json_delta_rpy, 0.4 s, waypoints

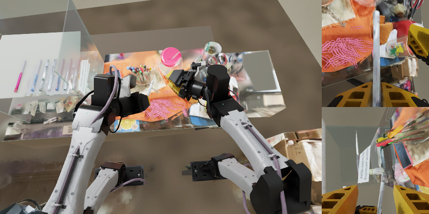R 322 -30 251, 55 79 -26, -11 -24 -96, 40. L 248 69 234, 41 -62 -67, -12 -76 63, 8. Camera -9 23 798, 38 -2 -93, -7 -100 -1

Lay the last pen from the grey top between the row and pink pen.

{"right": {"position": {"x": -11.0, "y": -20.3, "z": 0.3}, "rotation": {"roll": -5.1, "pitch": -0.1, "yaw": 1.1}, "grip": 0.74}, "left": {"position": {"x": -32.4, "y": 59.7, "z": 16.0}, "rotation": {"roll": 10.4, "pitch": -3.1, "yaw": 1.7}, "grip": 0.00}}
